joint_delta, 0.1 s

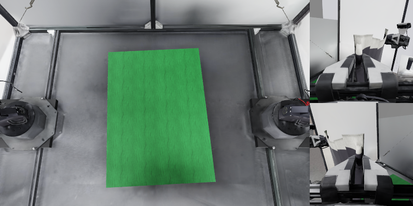R joints 80 7 -20 -106 107 79, -274 -208 561, 50 85 18, 86 -49 -11, 11. L joints -72 13 -29 103 97 -77, -291 156 560, 48 -86 19, -88 -47 10, 11. Camera -156 -7 799, 29 0 -96, 0 -100 0

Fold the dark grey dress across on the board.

R504503489493499496489 L500502495505498505489
